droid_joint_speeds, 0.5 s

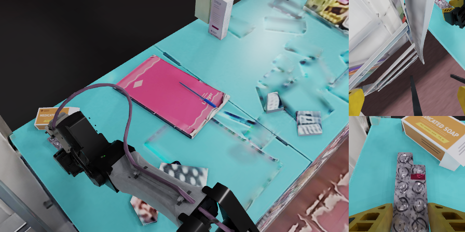R joints 46 161 140 -18 -1 -1, 492 195 33, 54 56 -63, 73 -69 0, 35. L joints 12 78 97 -84 6 11, 273 351 307, 43 -1 -90, -1 -100 1, 94. Camera 68 -33 698, 61 -4 -79, -7 -100 0

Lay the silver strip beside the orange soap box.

[0.00, 0.05, 0.01, 0.00, 0.01, 0.00, 0.69, 0.00, 0.00, 0.00, 0.00, 0.00, 0.00, 0.00]
